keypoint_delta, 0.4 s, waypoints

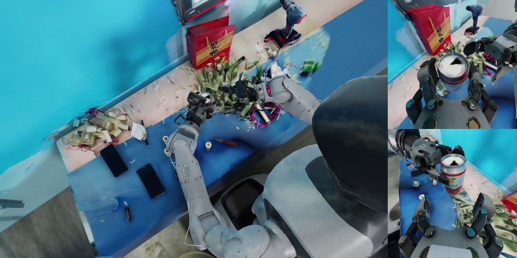R 121 950 435, -96 26 -10, -11 0 99, 108. L 53 931 437, 40 21 89, 91 -1 -41, 72. Camera 1140, 0 95 31, 100 0 0

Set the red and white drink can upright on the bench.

R453523496498501508501500492 L500500500462499517537499483
